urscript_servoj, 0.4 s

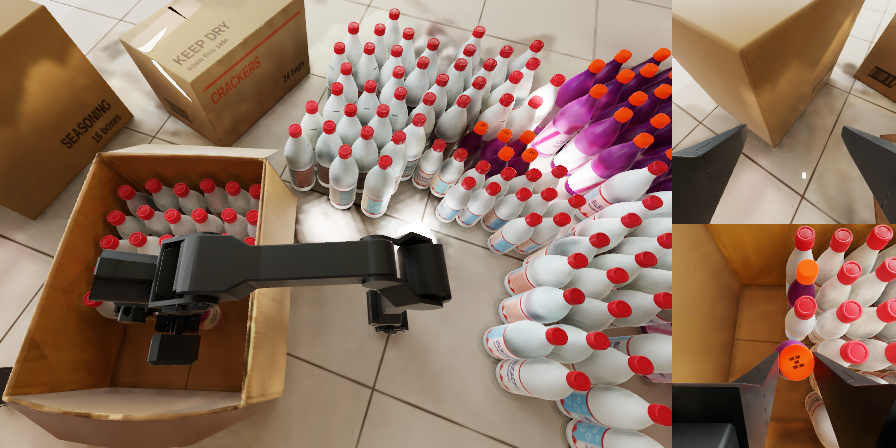R joints 81 89 84 -55 0 1, 60 -22 214, 8 50 -86, 99 -16 -1, 26. L joints -1 69 74 -45 -1 0, 348 397 287, 76 0 -64, 0 -100 -1, 86. Camera -72 -260 757, 39 -8 -92, -18 -98 1
servoj([1.4110, 1.5467, 1.4720, -0.9664, 0.0008, 0.0105]) # right
rq_move(179) # right
servoj([-0.0182, 1.2077, 1.2937, -0.7869, -0.0160, -0.0051]) # left
rq_move(1) # left

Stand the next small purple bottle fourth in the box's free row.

servoj([1.4171, 1.5537, 1.4517, -0.9387, 0.0052, 0.0245]) # right
rq_move(218) # right
rq_move(0) # left
